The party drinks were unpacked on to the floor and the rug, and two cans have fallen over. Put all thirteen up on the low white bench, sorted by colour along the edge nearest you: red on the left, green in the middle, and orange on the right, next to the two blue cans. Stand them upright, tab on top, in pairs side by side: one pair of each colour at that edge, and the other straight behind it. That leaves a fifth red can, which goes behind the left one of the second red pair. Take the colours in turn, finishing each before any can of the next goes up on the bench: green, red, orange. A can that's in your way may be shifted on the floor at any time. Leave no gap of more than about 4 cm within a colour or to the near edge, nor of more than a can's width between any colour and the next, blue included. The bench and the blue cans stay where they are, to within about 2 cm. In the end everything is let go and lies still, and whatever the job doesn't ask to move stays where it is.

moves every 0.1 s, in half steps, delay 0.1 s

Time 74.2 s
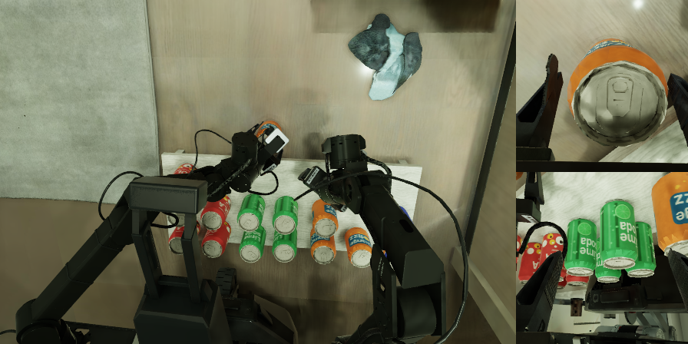C612 R513697167471586459579498439087 L482736186525594524570499429085

R500498500 L492446492
L491426486
L476410491498502500500
L458406498496502502500
R490508508502502498500 L427426523492500506500
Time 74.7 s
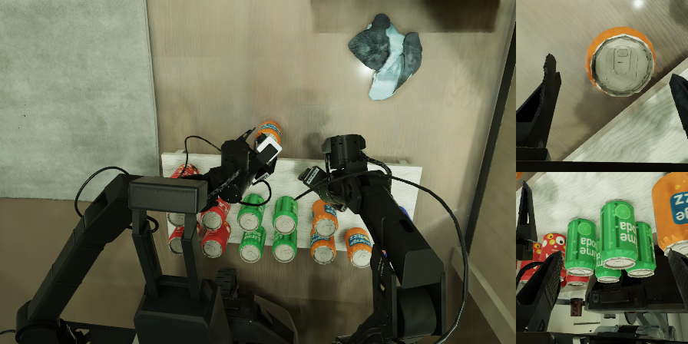C612 R513697167471586459579498439087 L478722185524594523570500428087

R479518515504502496500 L406448542488500509500
R447542532512504493500 L385472557489502513500
R424560546516506491500 L375484568489500515500
R404570554520506491500 L381492564489498515500
R399574559521508487500 L391492561491498514500
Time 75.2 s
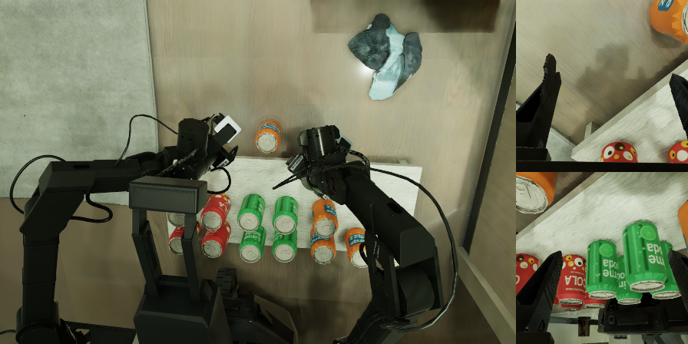C612 R503706174477592468576497436087 L454711196516598514569498428087

R398572555521510487500 L422494546494500510500
R402570549521508487500 L449496530496498506500
R431552533516506489500 L477500513
R451536520510504496500 L492504500
R480518509506502498500 L500502496
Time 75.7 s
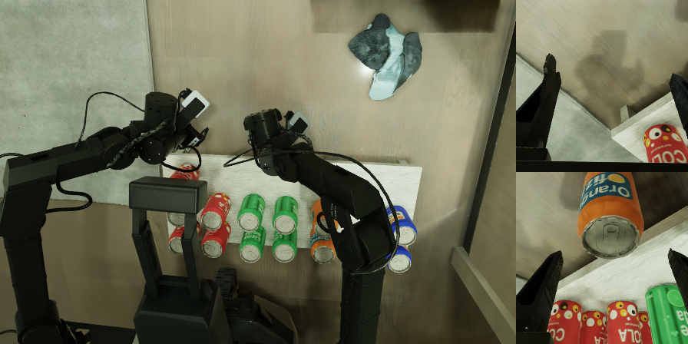C612 R483721185487598485572499430087 L439710206510599511571500429087

R492508506 L502502496
hold
L502502496
R500502496 L502502496
R500502496
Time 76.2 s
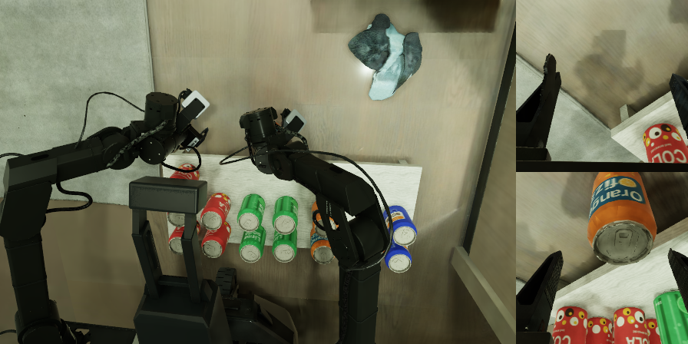C612 R482722187487598488571500429087 L439710205510599510571500429087

hold
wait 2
R502484498
R502470498
R504472498
R506480500
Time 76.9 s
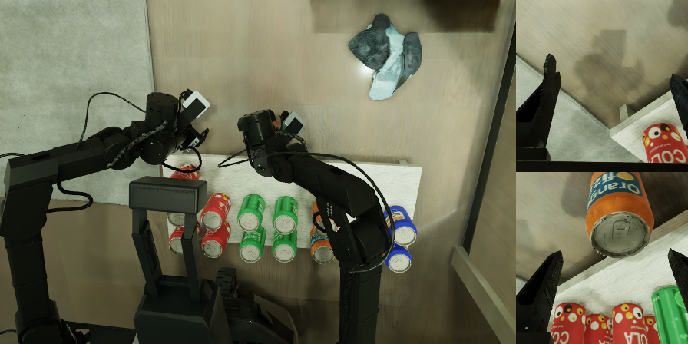C612 R482721186488598487571500430087 L439710205510599510571500429087

R506524494
R504560494
R504580492
R502582490
R500560498
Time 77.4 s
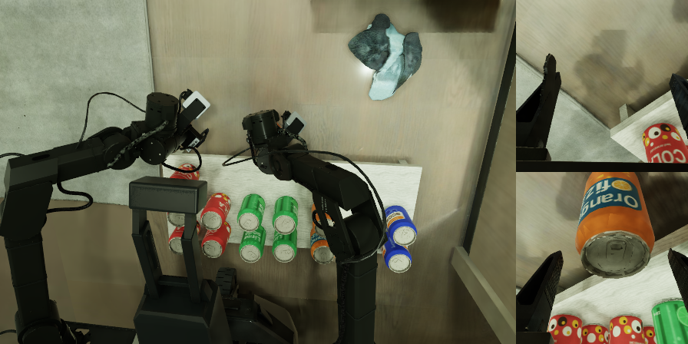C612 R482729184487598487571500430087 L439710205510599510571500429087

R502544502
R502520504
R502506508
R502500506
hold
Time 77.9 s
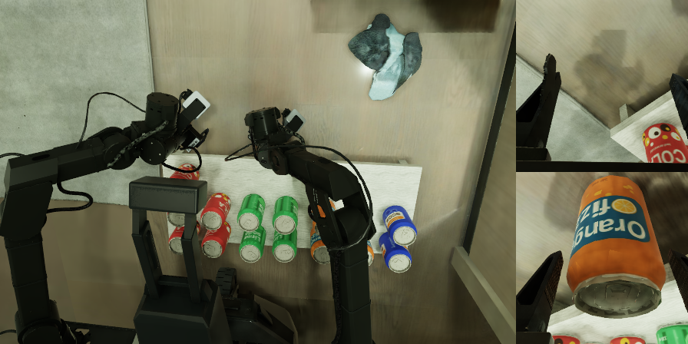C612 R482737184487598487571500429087 L439710205510599510571500429087

hold
hold
R502500502498500500460
R502500502498500500460
R502500502500500500460
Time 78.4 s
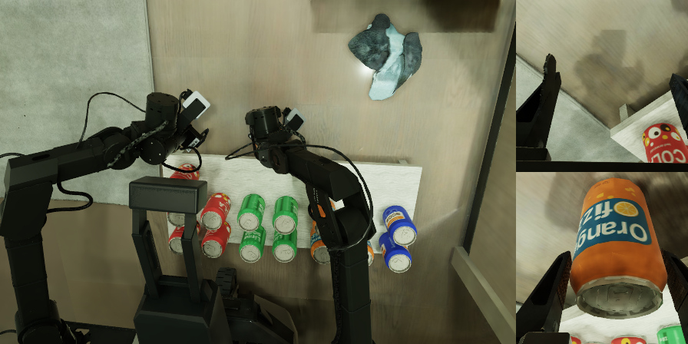C612 R482736185487598487571500429069 L439710205510599510571500429087

R502500500500500500460
R500482498500500498460
R500462500500500498460
R526426499502500502490
R546392504506500508490
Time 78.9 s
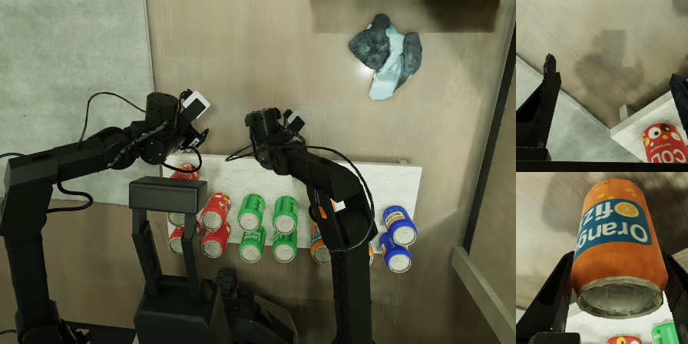C612 R483735183490599487571498430066 L439710205510599510571500429087

R586388498510502508490
R607402483512502507490
R626428456508502502490
R629446434
R624466418
